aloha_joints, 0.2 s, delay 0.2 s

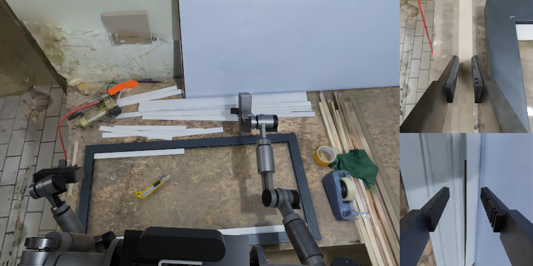R joints 155 -104 -75 -33 -19 53 -91, 731 -186 73, 68 5 -73, 72 7 69, 36. L joints -95 -97 66 -132 -2 100 19, 403 529 48, 58 7 -81, 11 -99 0, 14. Camera -10 -31 1221, 46 2 -89, 5 -100 0
[-1.660, -1.700, 1.151, -2.309, -0.043, 1.743, 0.330, 0.15, 2.704, -1.814, -1.309, -0.574, -0.339, 0.933, -1.594, 0.39]

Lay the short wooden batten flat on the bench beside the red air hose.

[-1.613, -1.726, 1.139, -2.265, -0.049, 1.643, 0.352, 0.00, 2.704, -1.814, -1.309, -0.574, -0.339, 0.933, -1.594, 0.40]
